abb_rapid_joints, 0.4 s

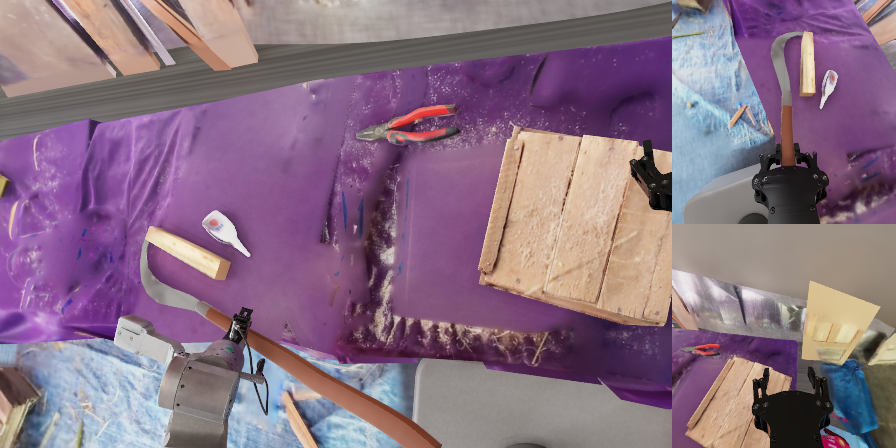R joints -12 7 -1 -105 4 37 6, 472 -223 216, 82 11 -57, 14 -99 0, 70. L joints 27 3 -7 -109 -64 10 69, 236 388 88, 19 47 -86, 97 -25 8, 26. Camera 302 -195 849, 13 49 -86, 8 -87 -48
T_ROB_R: MoveAbsJ [-11.7,6.9,-1.4,-105.1,4.1,37.5,5.7], vmax, fine, tool0;
T_ROB_R: g_MoveTo 70.0;
T_ROB_L: MoveAbsJ [27.0,3.3,-6.8,-108.8,-64.0,10.4,68.6], vmax, fine, tool0;
T_ROB_L: g_MoveTo 25.6;

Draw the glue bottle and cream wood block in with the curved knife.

T_ROB_L: MoveAbsJ [22.8,3.7,-0.9,-107.1,-57.1,9.6,69.2], vmax, fine, tool0;
T_ROB_L: g_MoveTo 0.0;
